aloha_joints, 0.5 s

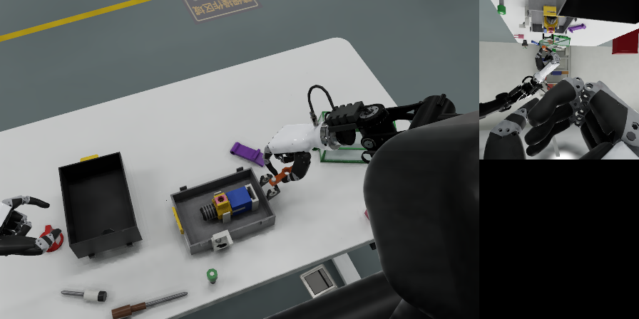R joints 70 -36 -6 78 -83 12 0, 437 -116 101, -30 60 -74, 89 46 1, 13, tips -67 117 185, -76 158 203, -73 119 151, -92 124 140, -112 129 130. L joints -30 67 -35 -78 46 -11 -16, 438 321 243, 14 -95 -28, 99 15 -1, 50, tips 48 106 185, 51 190 195, 53 126 143, 74 131 135, 94 134 126. Camera -26 173 968, 51 -22 -83, -39 -92 0
[-0.516, 1.175, -0.612, -1.369, 0.801, -0.198, -0.274, 0.55, 0.048, 0.106, 0.185, 0.051, 0.190, 0.195, 0.053, 0.126, 0.143, 0.074, 0.131, 0.135, 0.094, 0.134, 0.126, 1.229, -0.625, -0.113, 1.361, -1.449, 0.206, -0.007, 0.14, -0.067, 0.117, 0.185, -0.076, 0.158, 0.203, -0.073, 0.119, 0.151, -0.092, 0.124, 0.140, -0.112, 0.129, 0.130]

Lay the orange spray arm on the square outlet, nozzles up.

[-0.516, 1.175, -0.612, -1.369, 0.801, -0.198, -0.274, 0.60, 0.048, 0.106, 0.185, 0.051, 0.190, 0.195, 0.053, 0.126, 0.143, 0.074, 0.131, 0.135, 0.094, 0.134, 0.126, 1.225, -0.471, -0.010, 1.399, -1.361, 0.256, -0.305, 0.00, -0.067, 0.117, 0.185, -0.076, 0.157, 0.203, -0.073, 0.119, 0.151, -0.092, 0.124, 0.140, -0.112, 0.129, 0.130]
